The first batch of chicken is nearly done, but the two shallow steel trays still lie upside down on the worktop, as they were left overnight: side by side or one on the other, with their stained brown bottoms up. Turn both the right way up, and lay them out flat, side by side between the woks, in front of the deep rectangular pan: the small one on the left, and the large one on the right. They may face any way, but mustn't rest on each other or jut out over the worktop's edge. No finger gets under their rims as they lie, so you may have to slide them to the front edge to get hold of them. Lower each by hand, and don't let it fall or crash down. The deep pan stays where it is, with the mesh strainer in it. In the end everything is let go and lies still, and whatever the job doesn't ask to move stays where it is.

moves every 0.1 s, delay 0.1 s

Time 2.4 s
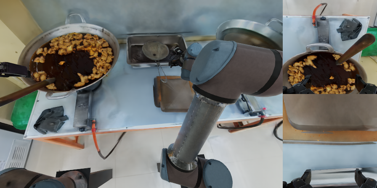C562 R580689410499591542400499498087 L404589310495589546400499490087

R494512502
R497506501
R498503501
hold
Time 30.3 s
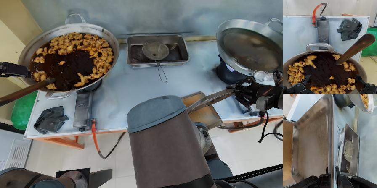C562 R610620321463570561477430567012 L404589310495589546400499490087

hold
hold
hold
hold
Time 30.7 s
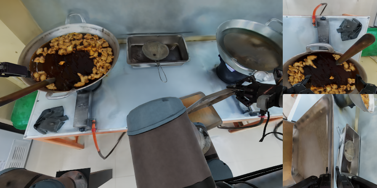C562 R610620321464571560476431568012 L404589310495589546400499490087

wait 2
R499501500
R497502501499500501490
R492503503497499502490
R486505505494499503490
R480507507491498504490
R474508509488497505490
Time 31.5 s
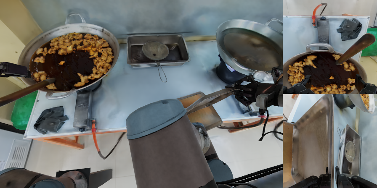C562 R608620322462572558477432569012 L404589310495589546400499490087

R469509511486497505490
R464511513483497505490
R459512514481497504490
R455514515480497503490
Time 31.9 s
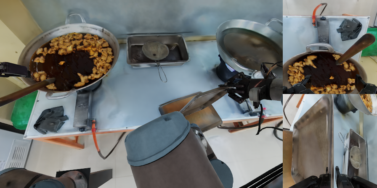C562 R601622324458576549478439576012 L404589310495589546400499490087

R451515516478498502490
R447515517478499500490
R443516518478500499490
R439516519478501497490
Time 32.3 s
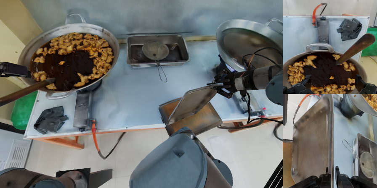C562 R590626328455583534477453585012 L404589310495589546400499490087

R435516519479501495490
R431516519480502493490
R427516518482503491490
R424516516484504489490
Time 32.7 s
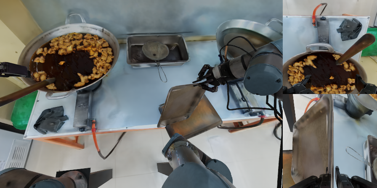C562 R574630333458589518477470593012 L404589310495589546400499490087

R421515514487505489490
R419514512489506488490
R418513510491506488490
R417512507494507489490
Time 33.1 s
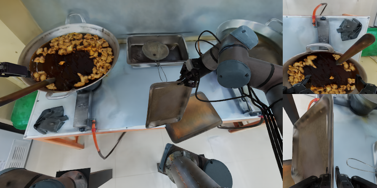C562 R556634336467594508478484596012 L404589310495589546400499490087

R417511504496507489490
R419510500498507490490
R422509497499507491490
R426508494500507493490
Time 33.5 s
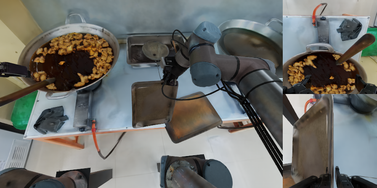C562 R536636338476597506483490598012 L404589310495589546400499490087

R432507493501506494490
R440506492502506495490
R448505492502505496490
R459504492502504497490
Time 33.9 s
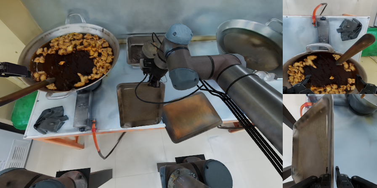C562 R520638336482598507487491599012 L404589310495589546400499490087

R470503494501503498490
R481502496
R489501498
R494500499
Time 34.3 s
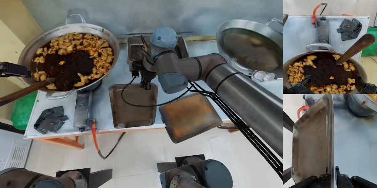C562 R512639334484598508490490599012 L404589310495589546400499490087

R497500500
hold
hold
hold
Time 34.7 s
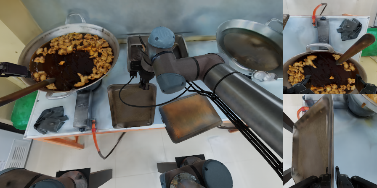C562 R510639334485598509490490599012 L404589310495589546400499490087

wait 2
R501506502
R501511503498500500490
R500517505497500500490
R500519505496500500490
R499521505496500500490
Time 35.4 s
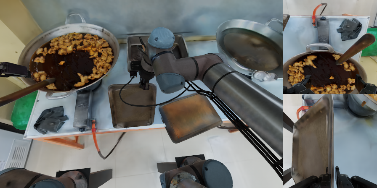C562 R511641335485599508490491599012 L404589310495589546400499490087

R499522506496500500490
R499523507496500500490
R499522506496500500490
R499522506496500499490
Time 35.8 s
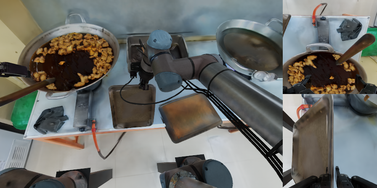C562 R510646337485599505490494599012 L404589310495589546400499490087

R499522507495500499490
R499522507495500499490
R499521507496500500490
R499521507496500500490
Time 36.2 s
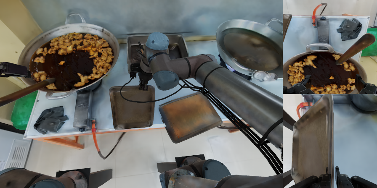C562 R510651338485599501490498600012 L404589310495589546400499490087

R499522507496500500490
R499522507496500500490
R499521507496500500490
R499521507496500500490
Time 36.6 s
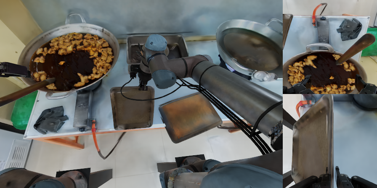C562 R510657340486599498490501600012 L404589310495589546400499490087

R499521507496500500490
R499522508496500499490
R499521507496500499490
R499521508496500499490
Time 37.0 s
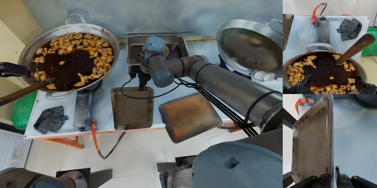C562 R510662342486599494490504599012 L404589310495589546400499490087

R499521509496500500490
R499521510497500500490
R499520510
R498519511498500500490
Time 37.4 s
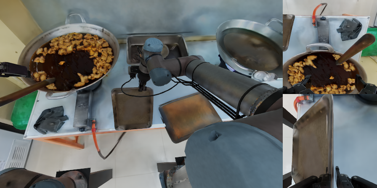C562 R510667344486599491490507599012 L404589310495589546400499490087

R498519512
R499520512498500500490
R499519511
R499519512
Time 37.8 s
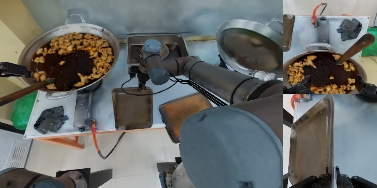C562 R509671347486599490490509599012 L404589310495589546400499490087

R498519513498500500490
R498519515
R498517514
R498517515
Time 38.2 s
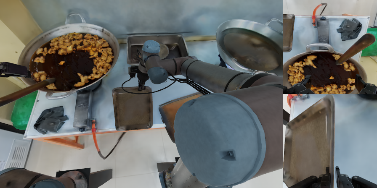C562 R509675350486598489490510599013 L404589310495589546400499490087

R498517515
R498517516
R499516515
R499516516
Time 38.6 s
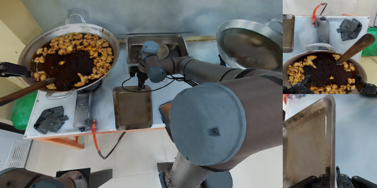C562 R509679354486598488490510599013 L404589310495589546400499490087

R498517516
R498517517
R498516516
R498517515
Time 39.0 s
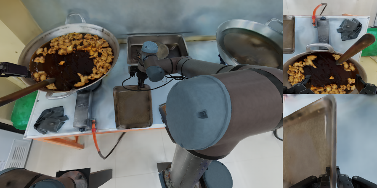C562 R508683357486598488490510599013 L404589310495589546400499490087

R498518515
R498519515
R499518514
R499518513
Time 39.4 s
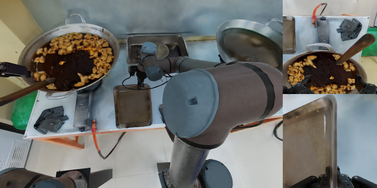C562 R508687361486598488490511599014 L404589310495589546400499490087

R499519513
R499520513
R499519512
R499520511
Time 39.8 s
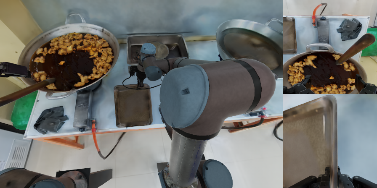C562 R508692364486598488490511599015 L404589310495589546400499490087

R499521510
R499521509
R499521508500500500488
R499520508500500500492
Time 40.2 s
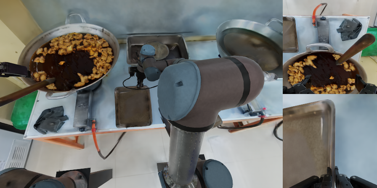C562 R507696367486598488490510599005 L404589310495589546400499490087

R499519507
R499517506
R500500500
R500500500
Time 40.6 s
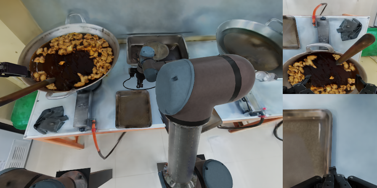C562 R507701369486598489490510599000 L404589310495589546400499490087

R500497499
R500498499
hold
hold
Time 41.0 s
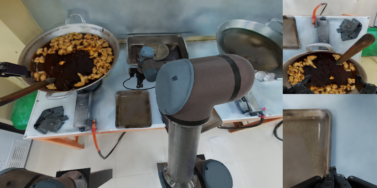C562 R507700368486598488490510599000 L404589310495589546400499490087

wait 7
R498502495
R495504490
R493506485
R493505487
R492506485
R492506484
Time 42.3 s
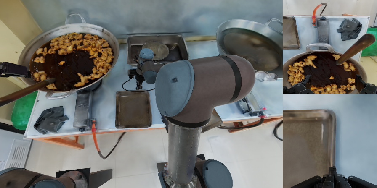C562 R506701366486598488490511599000 L404589310495589546400499490087

R491507482
R493506485
R493508485
R492510486
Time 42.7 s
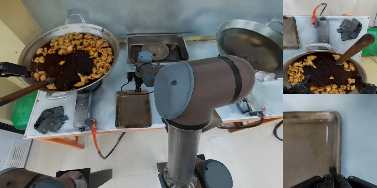C562 R504703362486598488490511599000 L404589310495589546400499490087

R492513486
R493511489
R494515493
R494518496
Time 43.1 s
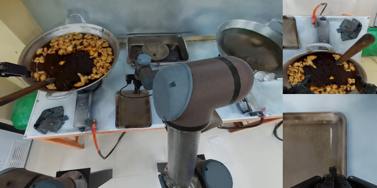C562 R503705358486598489490510599000 L404589310495589546400499490087

R495519499
R495516506
R496512512
R496507519
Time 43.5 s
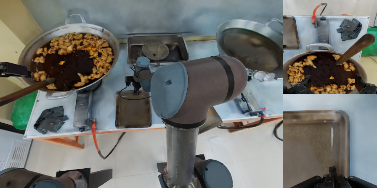C562 R502709358486598488490510599000 L404589310495589546400499490087

R497504517
R498503519
R498502520
R498502522
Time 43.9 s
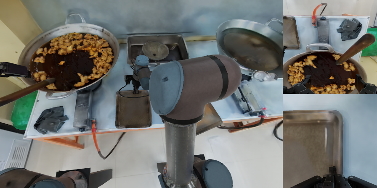C562 R501710362486598488490510599000 L404589310495589546400499490087

R498502518
R499502513
R500502508
R500495504
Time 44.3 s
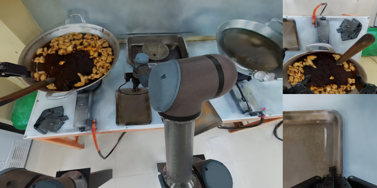C562 R500710366486598488490510599000 L404589310495589546400499490087

R501489501
R501484499
R500482498
R500479497500500500514
